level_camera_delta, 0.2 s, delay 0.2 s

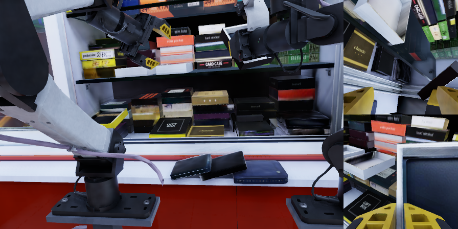R 165 -23 627, -32 5 95, 94 -11 33, 6. L -27 -33 639, 65 42 63, 50 -86 6, 62. Camera 257, -2 21 98, 100 8 0

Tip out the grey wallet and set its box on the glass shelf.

R469558447486456490497 L525519471491544511499
